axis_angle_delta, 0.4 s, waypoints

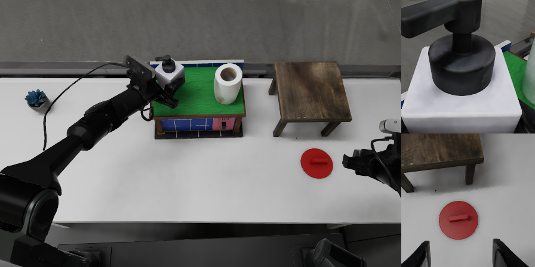R 202 -358 283, 59 -10 -80, -17 -99 0, 45. L 456 77 230, 72 -60 -33, -64 -77 1, 54. Camera 3 5 849, 42 -1 -91, -2 -100 0

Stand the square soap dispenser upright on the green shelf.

right position: 0.0 0.1 0.0; rotation: 0.40 -0.86 0.33 0.2; gripper: 4.5
left position: -1.1 -4.7 -0.8; rotation: 0.35 0.05 -0.94 3.2; gripper: 1.3
